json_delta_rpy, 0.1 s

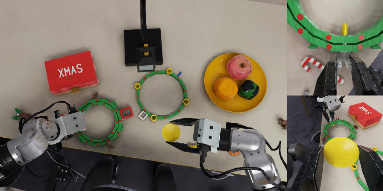R 215 -71 188, -2 95 -33, 100 2 0, 43. L 182 211 29, 16 -18 -97, -86 -50 -5, 16. Camera 136 -17 828, 23 5 -97, 19 -98 0

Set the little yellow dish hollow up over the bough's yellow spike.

{"right": {"grip": 0.00}, "left": {"position": {"x": 0.1, "y": -7.8, "z": 3.0}, "rotation": {"roll": -4.0, "pitch": -1.3, "yaw": -0.5}, "grip": 0.00}}
